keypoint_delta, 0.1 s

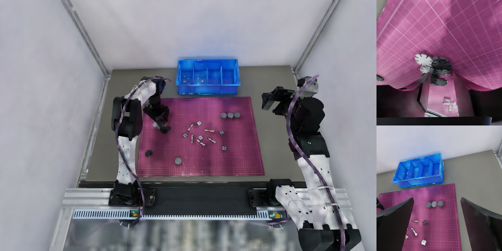R 299 635 464, -6 17 98, 96 28 1, 84. L -182 939 543, -8 99 -13, 62 15 77, 39. Camera 957, -4 88 48, 100 4 0

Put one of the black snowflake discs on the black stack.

R500500500 L499501500489498489508502512
